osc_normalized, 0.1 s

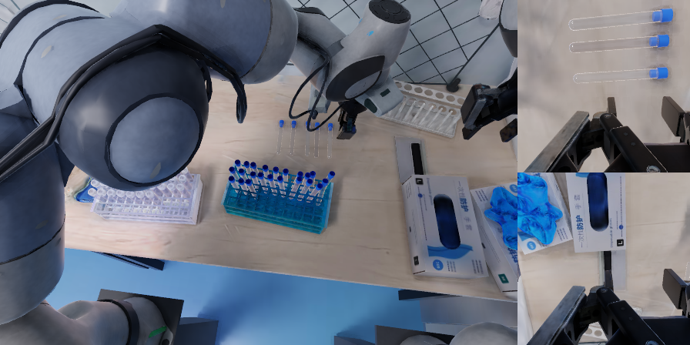R 373 -309 298, 0 0 -100, -1 100 0, 54. L 533 -128 54, 3 3 -100, 100 -5 2, 50. Camera 73 -2 718, 42 10 -90, 12 -99 -6

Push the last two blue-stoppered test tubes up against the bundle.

[0.000, 0.000, 0.000, 0.000, 0.000, 0.000, -0.23, 0.001, 0.000, -0.024, 0.002, 0.005, 0.001, -0.14]
